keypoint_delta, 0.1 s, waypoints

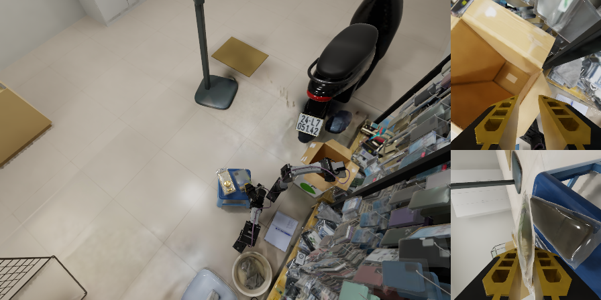R 156 1647 463, -47 35 81, 11 93 -35, 11. L 737 1495 478, 48 88 -5, -9 -1 -100, 28. Camera 1801, 0 91 42, 100 0 0

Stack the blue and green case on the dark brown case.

R495510497504510498502490506 L501499500499500496500500505
